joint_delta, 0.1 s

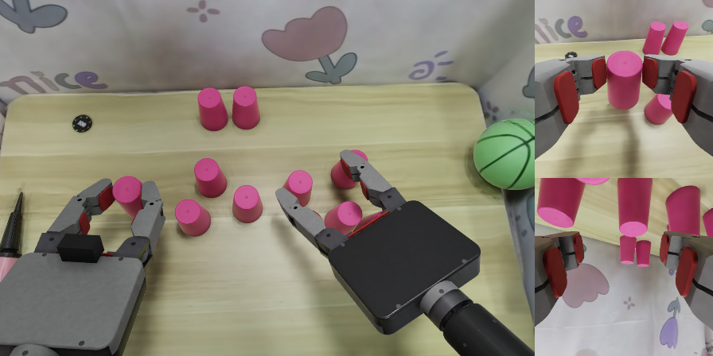R joints -122 108 -147 116 -48 -55 8, 455 -97 118, 71 37 -60, -48 88 -3, 106. L joints -45 -112 155 -118 79 59 -36, 436 195 146, 80 -7 -60, -10 -99 -2, 43. Camera 274 4 707, 30 -4 -95, -3 -100 3

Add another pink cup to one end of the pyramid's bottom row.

R441500471525460518514499 L378494482463338567636499
